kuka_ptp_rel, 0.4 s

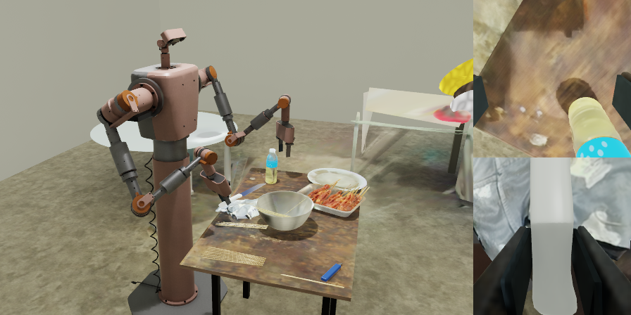R joints 124 -72 -136 -110 42 90 -2, 316 -91 63, 23 40 -89, 87 -50 0, 23. L joints -115 -99 90 -107 14 132 -36, 450 426 139, 0 4 -100, 66 -75 -3, 78. Camera 947 -1676 890, -32 88 -34, 94 34 0

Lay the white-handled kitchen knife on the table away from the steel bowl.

R: PTP_REL {A1 -0.22, A2 -0.62, A3 0.90, A4 0.29, A5 -0.34, A6 0.89, A7 -0.68}
R: GRIP(0.0)
